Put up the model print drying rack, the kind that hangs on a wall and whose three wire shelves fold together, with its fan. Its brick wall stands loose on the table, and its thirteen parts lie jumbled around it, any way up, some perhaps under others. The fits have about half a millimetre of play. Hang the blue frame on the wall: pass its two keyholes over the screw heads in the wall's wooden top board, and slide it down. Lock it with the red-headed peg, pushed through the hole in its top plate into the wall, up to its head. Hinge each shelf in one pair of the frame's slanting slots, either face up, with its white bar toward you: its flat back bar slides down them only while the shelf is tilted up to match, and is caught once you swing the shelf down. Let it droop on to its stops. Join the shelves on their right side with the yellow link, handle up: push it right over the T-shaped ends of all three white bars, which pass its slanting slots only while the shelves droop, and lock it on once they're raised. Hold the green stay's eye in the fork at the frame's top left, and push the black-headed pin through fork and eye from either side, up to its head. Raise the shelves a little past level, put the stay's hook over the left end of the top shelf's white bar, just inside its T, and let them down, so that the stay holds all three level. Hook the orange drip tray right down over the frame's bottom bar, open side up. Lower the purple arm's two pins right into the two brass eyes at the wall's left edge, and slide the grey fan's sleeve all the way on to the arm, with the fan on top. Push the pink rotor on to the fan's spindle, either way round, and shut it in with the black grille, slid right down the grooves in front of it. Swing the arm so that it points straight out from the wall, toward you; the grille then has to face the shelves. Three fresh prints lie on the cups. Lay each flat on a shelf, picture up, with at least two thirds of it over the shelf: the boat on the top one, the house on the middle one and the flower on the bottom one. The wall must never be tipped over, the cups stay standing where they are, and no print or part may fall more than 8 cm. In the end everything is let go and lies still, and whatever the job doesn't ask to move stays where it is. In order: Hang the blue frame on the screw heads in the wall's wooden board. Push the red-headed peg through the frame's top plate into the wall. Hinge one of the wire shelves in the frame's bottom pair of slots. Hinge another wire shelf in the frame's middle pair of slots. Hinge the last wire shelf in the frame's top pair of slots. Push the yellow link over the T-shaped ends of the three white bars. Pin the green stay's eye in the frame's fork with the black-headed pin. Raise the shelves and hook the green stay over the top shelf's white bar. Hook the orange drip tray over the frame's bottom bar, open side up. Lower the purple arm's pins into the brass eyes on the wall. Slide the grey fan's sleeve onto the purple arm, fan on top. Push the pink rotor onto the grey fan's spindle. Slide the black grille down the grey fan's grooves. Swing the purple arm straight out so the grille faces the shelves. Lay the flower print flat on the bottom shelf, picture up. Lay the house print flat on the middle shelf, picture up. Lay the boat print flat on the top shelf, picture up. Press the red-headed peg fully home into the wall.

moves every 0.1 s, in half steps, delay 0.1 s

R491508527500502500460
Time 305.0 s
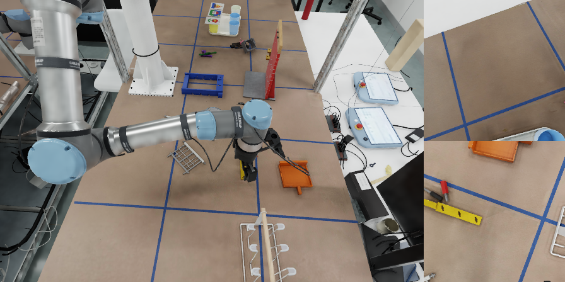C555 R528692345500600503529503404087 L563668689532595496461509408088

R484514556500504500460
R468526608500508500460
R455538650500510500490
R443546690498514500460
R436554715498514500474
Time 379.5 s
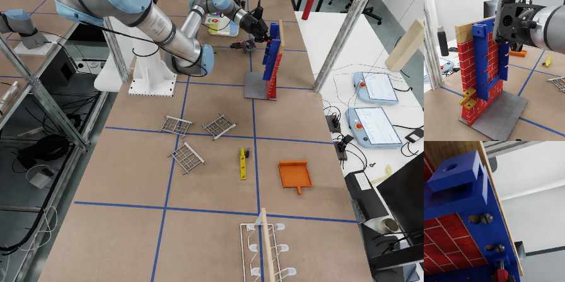C555 R575664509569515429494404474016 L544680592536550421409500458021

R500500500
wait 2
R498498500
R496498500
R496498500
R498498500
R502498500
R504498500
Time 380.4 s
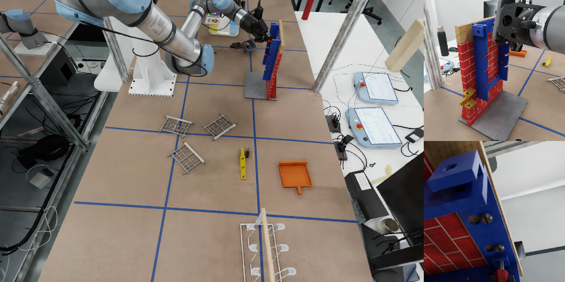C555 R575664509569515429494404474016 L544680592536550421409500458021

R506498499
R508498499
R500500500
hold
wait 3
R496498500
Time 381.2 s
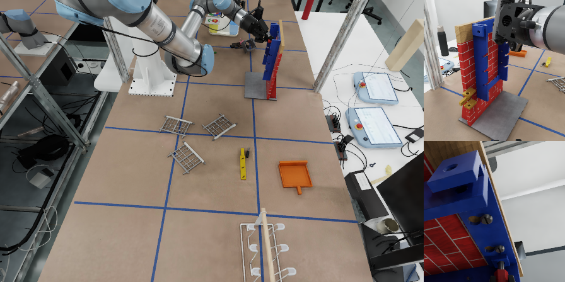C555 R575664509569515429494404474016 L544680592536550421409500458021

R496498500
R498498500
R502498500
R504498500
R506498499
R508498499
R510498499
R512498499
R512498499
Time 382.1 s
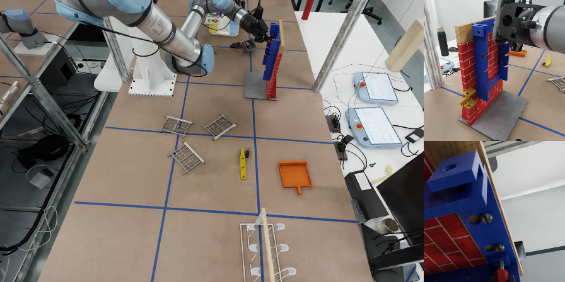C555 R575664509569515429494404474016 L544680592536550421409500458021

R512498499
R512498499
R512498499
R500500500
R500500500
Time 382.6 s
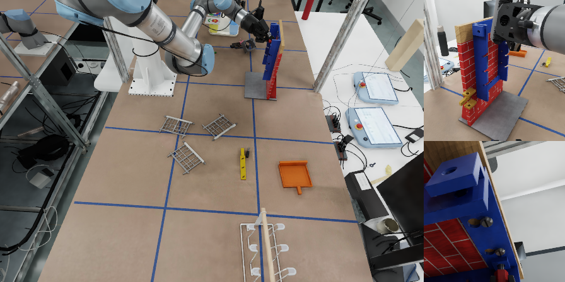C555 R576664509569515429494404474016 L544680592536550421409500458021

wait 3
R500498502
R502498502
R504500502
R506500501
R508500501
R510498501
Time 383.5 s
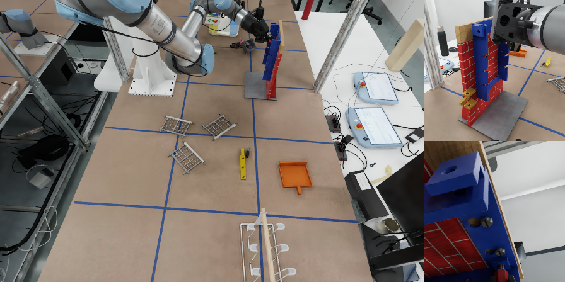C555 R576664509569515429494404474016 L544680592536550421409500458021

R512498501
R500500500
R500500500
hold
hold
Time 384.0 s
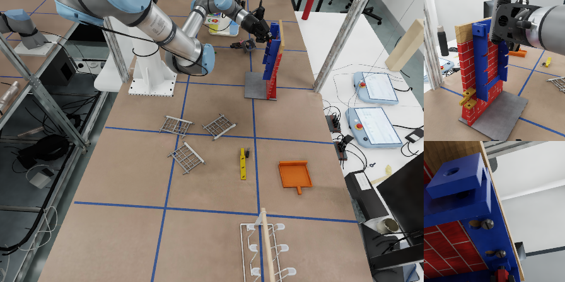C555 R577664509569515429494404474016 L544680592536550421409500458021

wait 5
R500498502
R502498502
R504498502
R506498501
R508498501
R510498501
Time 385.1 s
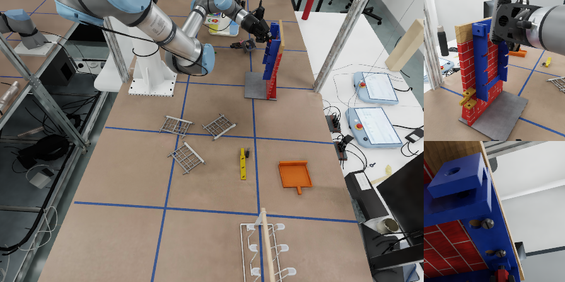C555 R577664509569515429494404474016 L544680592536550421409500458021

R500500500
R500500500
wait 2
R496498500
R496498498
R496498498
R500498498
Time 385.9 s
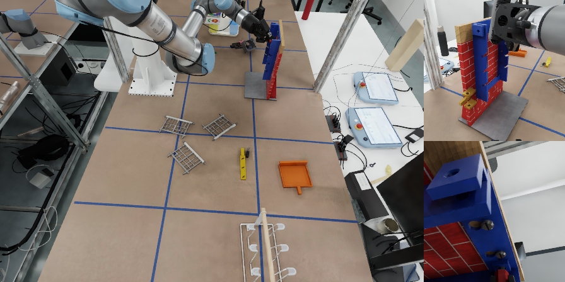C555 R577664509569515429494404474016 L544680592536550421409500458021

hold
R506498497
R508498497
R510498497
R512498497
R512500497
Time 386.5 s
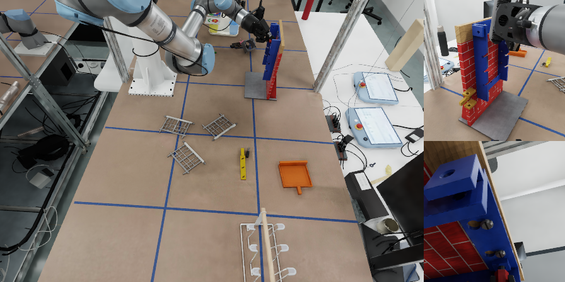C555 R577664509569515429494404474016 L544680592536550421409500458021

R510500497
R508500497
R506498497
R504498500
hold
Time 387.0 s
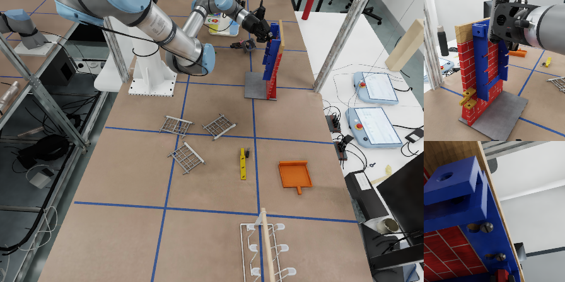C555 R578664509569515429494404474016 L544680592536550421409500458021

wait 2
R504498500
R506498499
R506498499
R504498500
R504498500500500500514
R502498500500500500512
R502498500500500500512
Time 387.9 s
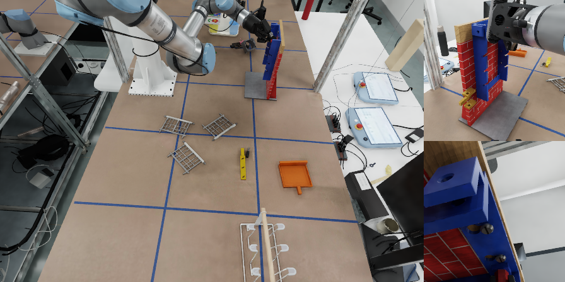C555 R578664509569515429494404474016 L544680592536550421409500458021

R502498500500500500512
R500498500500500500507
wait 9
R489498511
R480496522
R473496527
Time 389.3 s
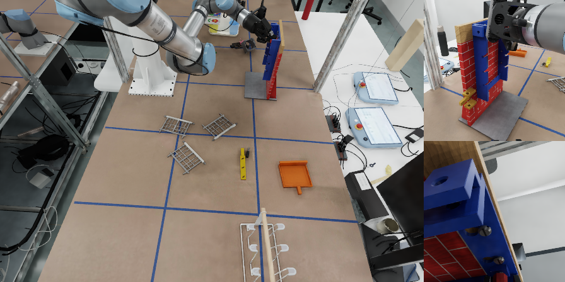C555 R578663509569515429494404474028 L544680592536550421409500458021

R469498532
R465502528504502500500
R463506526506504497500
R463514514513506494500
R464524502517510494500
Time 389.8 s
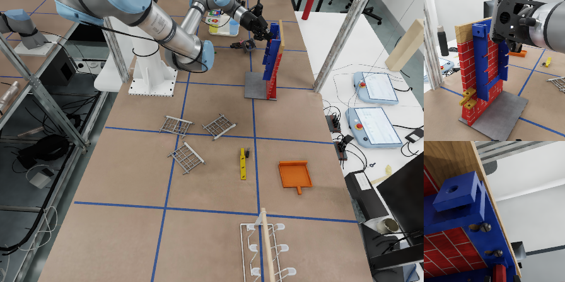C555 R574663513568516429494404473028 L544680592536550421409500458021

R467532490523512491500
R466538482527514489500
R462548466535520486493
R458560452538524484493
R449570443546528481493
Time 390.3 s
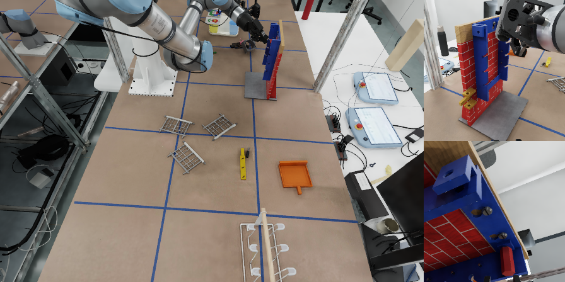C555 R569667512564522427487409461028 L544680592536550421409500458021

R440576436550532480490
R432582429552536478500
R423586426554538476500
R404598416557548471500
R387608408563554469500
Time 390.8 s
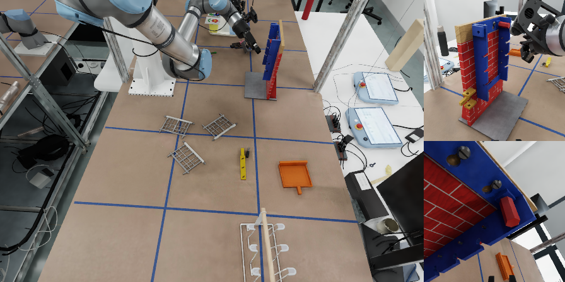C555 R560677503555535424469424443019 L544680592536550421409500458021

R361622397566566464500
R340632389568574462500
R324636385566582460500
R312638385562586461500
R302636388556590461500
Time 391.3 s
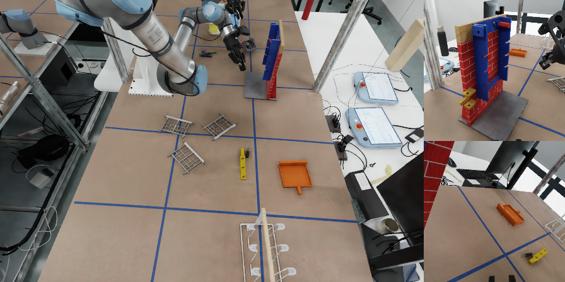C555 R539695488537553424436455438018 L544680592536550421409500458021

R296632390550592464500
R291628393543592467500
R287624398537592470500
R281620400531590472500
R280616404525590475500
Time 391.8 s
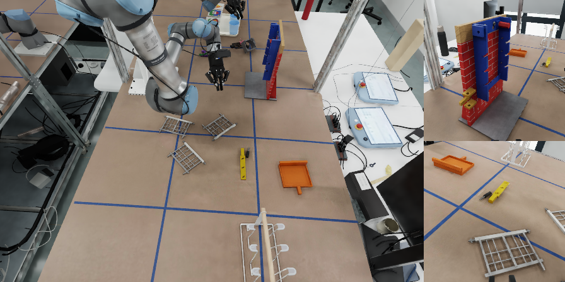C555 R509715472513568428407483467018 L544680592536550421409500458021

R276612409519588476500
R274608411516586478500
R290596421510578483500
R305584430506570485500
R343564446503554490500
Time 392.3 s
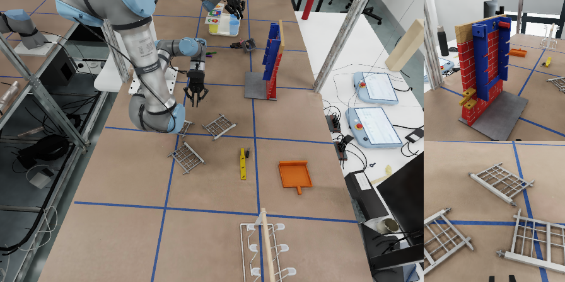C555 R476732459491576435401496510018 L544680592536550421409500458021

R376548458501542494500
R418532473500526496500
R450518482500516498500
R473510489500508498500
R487506493
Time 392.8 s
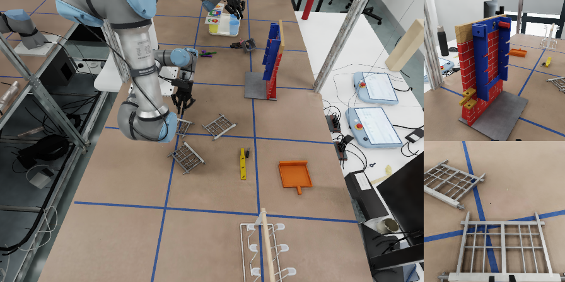C555 R459738453481577439405500530018 L544680592536550421409500458021

R493504495
R496504496
R498502496
hold
hold
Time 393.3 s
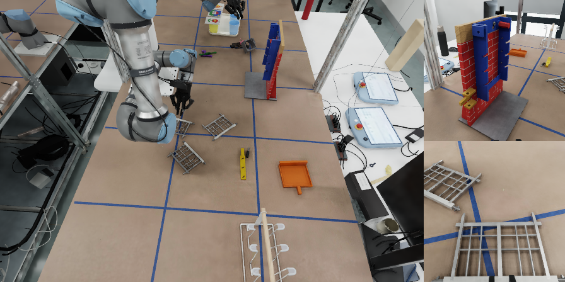C555 R458739453480577439405500532018 L544680592536550421409500458021

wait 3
R497506488
R493512477
R490516469
R490520463
R490520467
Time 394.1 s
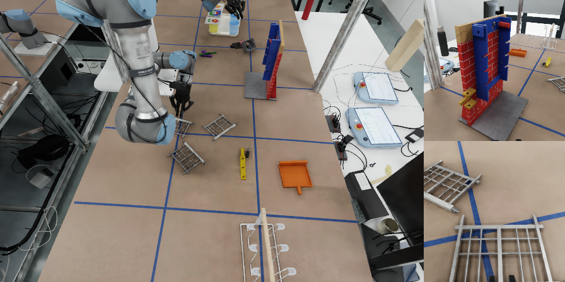C555 R457740450480577439405500531018 L544680592536550421409500458021

R491520471
R493520477
R494520479
R494520483
R494522483
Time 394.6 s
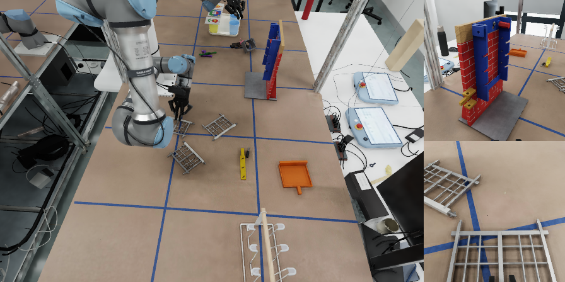C555 R456743446480577439405500531018 L544680592536550421409500458021

R496518486498500500481
R497512490498500500481
R499508494498500500481
R500504496
R500502496500500500494
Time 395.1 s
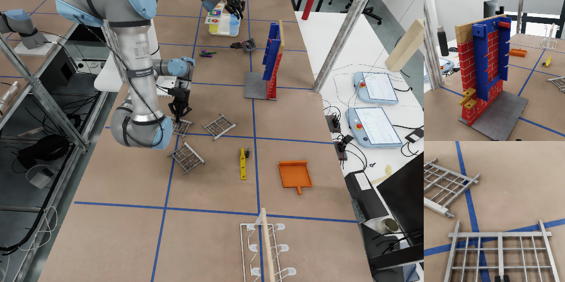C555 R455745444480577439405500531006 L544680592536550421409500458021

R500502496500500500494
R500502498500500500494
hold
R500486498
R500468496
R500440496
R500418498
R502430498
R502448500
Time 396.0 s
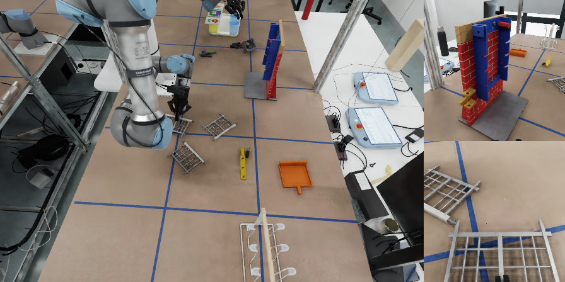C555 R455739444480577439405500531006 L544680592536550421409500458021

R502470502
R502484502
R502492502
R502496502
hold
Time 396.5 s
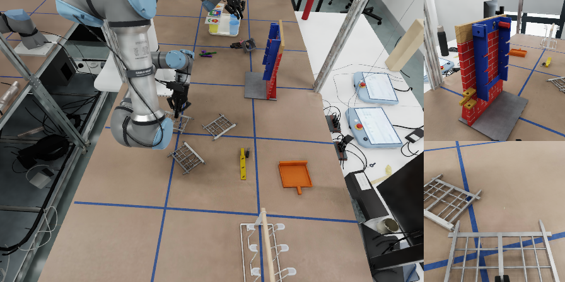C555 R455734444480577439405500531006 L544680592536550421409500458021

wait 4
R520490516502490502494
R540480532506480503494
R573464560511462507494
R600450581515448510494
R620440599517436512494
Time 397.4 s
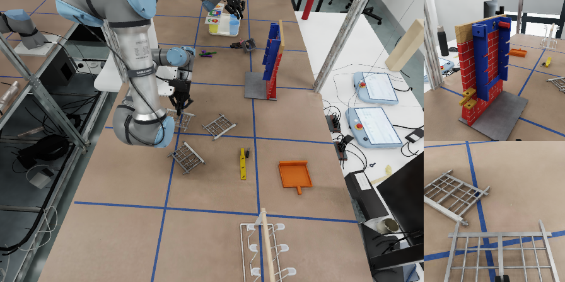C555 R460732448484578440403498524006 L544680592536550421409500458021

R633432610520430514494
R640428617520426514494
R645426620520424514494
R647424622522422514494
R647424622522422514494
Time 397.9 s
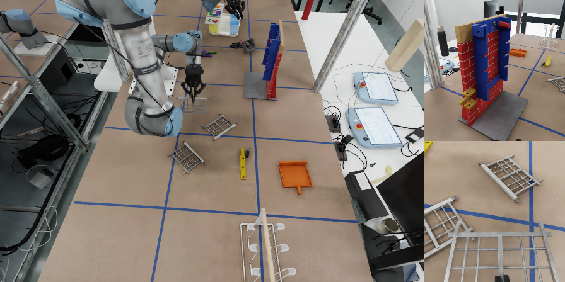C555 R479722464499584445401490488006 L544680592536550421409500458021

R647424622522422514494
R647424622522422514494
R647424624521422512494
R647424624521422512494
R647422624521422512494
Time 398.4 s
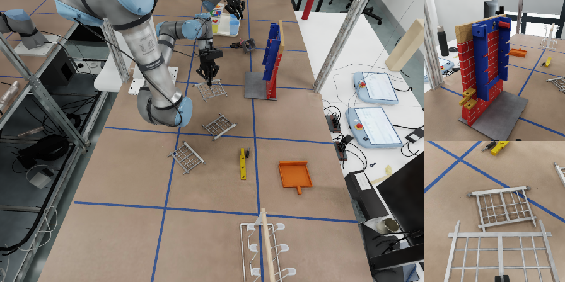C555 R501711483512590458415487449006 L544680592536550421409500458021

R647422624522424514494
R647422624522424514494
R647424624522424514494
R647424626524422513494
R645424626524422513494
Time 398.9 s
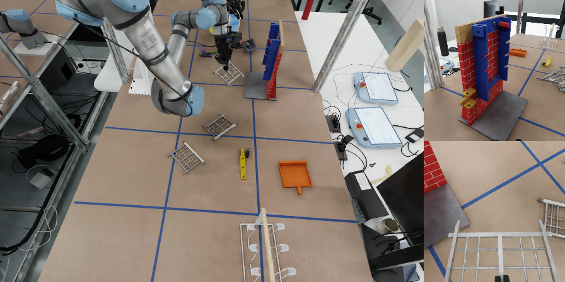C555 R523699502519595475443490418006 L544680592536550421409500458021

R643426621522424514494
R642430617521426512494
R627450592517440510494
R613468570513454507494
R588486544509470505494
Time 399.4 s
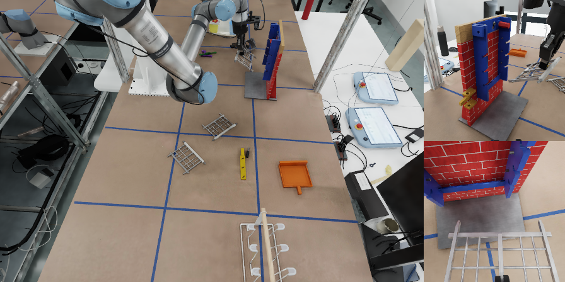C555 R544689519518598494478498402006 L544680592536550421409500458021

R565500525504482504494
R546506511502492502494
R533510504
R522508501
R516506500
